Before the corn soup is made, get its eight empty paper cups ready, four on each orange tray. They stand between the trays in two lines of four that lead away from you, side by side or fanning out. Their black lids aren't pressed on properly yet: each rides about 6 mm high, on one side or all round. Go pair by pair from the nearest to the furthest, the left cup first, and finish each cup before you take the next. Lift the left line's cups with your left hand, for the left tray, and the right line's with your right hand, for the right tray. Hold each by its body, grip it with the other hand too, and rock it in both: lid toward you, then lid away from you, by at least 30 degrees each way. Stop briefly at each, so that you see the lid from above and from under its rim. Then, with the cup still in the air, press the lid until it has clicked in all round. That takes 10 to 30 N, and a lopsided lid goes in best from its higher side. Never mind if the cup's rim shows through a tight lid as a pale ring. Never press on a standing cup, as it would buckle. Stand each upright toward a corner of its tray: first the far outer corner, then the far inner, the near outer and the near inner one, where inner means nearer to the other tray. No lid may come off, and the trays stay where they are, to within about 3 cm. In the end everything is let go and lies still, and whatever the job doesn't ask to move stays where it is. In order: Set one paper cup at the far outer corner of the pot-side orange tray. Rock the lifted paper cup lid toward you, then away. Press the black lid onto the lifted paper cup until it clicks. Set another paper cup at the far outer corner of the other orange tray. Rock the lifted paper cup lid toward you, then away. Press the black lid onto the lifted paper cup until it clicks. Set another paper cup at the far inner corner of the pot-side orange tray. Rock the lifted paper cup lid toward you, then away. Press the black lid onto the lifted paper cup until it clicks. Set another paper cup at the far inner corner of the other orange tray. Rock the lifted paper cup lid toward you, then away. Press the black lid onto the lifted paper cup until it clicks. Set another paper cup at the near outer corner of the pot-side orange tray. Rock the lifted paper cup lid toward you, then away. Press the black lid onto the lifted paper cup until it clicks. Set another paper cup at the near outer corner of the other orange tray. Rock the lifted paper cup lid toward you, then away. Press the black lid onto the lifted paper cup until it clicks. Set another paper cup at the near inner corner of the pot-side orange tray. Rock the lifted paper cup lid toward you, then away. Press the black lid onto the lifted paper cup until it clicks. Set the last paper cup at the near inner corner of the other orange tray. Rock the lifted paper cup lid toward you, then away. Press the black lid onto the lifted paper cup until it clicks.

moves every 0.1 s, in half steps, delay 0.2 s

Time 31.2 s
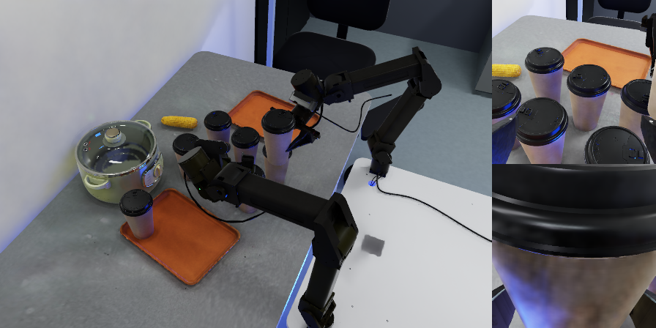C546 R520718482438536430426503568072 L489706464515535592599499484088

R478490498497490503490 L529488508501510498500
R482492497497490503490 L524490504501510498500
R482488497499490504490 L524488504501510498500
R480490497499490504490 L526488505502510501500
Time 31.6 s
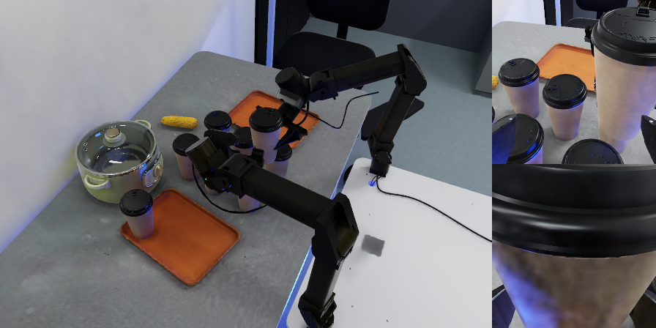C546 R513718483442536427422502563072 L495703466523535591597498476088

R484492498499492502490 L523488506502508501500
R486494498498492501490 L521488506501508498500
R486494498498494501490 L520488503501508498500
R486492498498494501490 L520490503501508498500
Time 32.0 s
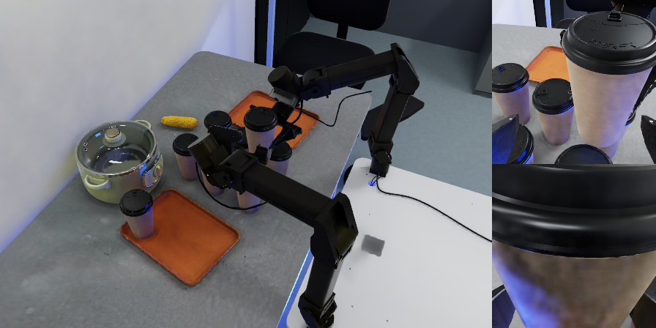C546 R509717483444536425420502560072 L499702468527535590596498472088

R488492497499494504490 L518492503500506500500
R495492496499494504490 L512492501
R499494498 L509496498
R499492496 L505496497
